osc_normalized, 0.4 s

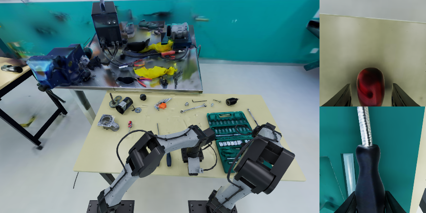R 212 -432 44, 0 -5 -100, -100 -5 0, 28. L 216 -154 19, -5 -1 -100, -5 100 0, 43. Camera -113 -15 809, 68 2 -74, 1 -100 -3

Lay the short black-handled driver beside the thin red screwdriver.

[0.000, 0.000, 0.000, 0.000, 0.000, 0.000, 1.00, 0.005, -0.008, 0.055, 0.001, 0.001, 0.000, 0.11]
